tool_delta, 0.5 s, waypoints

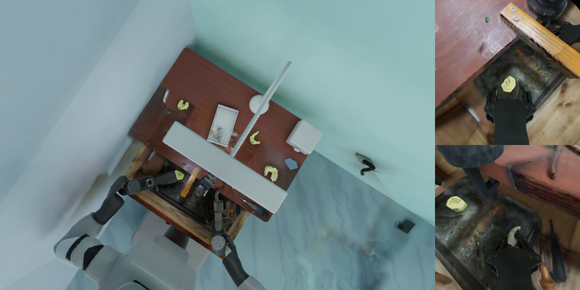R -3 1335 -181, -3 69 72, 100 0 4, 21. L -209 1282 -77, 56 82 12, 21 1 -98, 63. Camera 1199, 0 100 6, 100 0 0

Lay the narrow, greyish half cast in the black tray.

R499499501500500500515 L500500500500500500499
